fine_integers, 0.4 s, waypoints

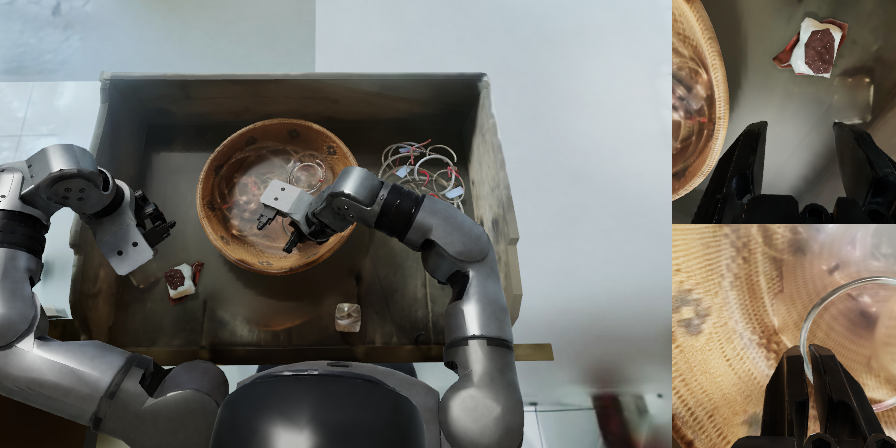R 259 76 31, 0 41 -91, 91 -38 -17, 5. L 219 279 128, -12 -8 -99, -56 83 0, 38. Camera 74 -1 665, 32 2 -95, 5 -100 0
25936,7644,3075,-23276,-14940,-3262,502,21914,27868,12838,8761,-28732,587,3760

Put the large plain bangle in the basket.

26430,7830,3116,-23264,-15048,-3571,0,21906,27871,12840,8765,-28726,590,3872
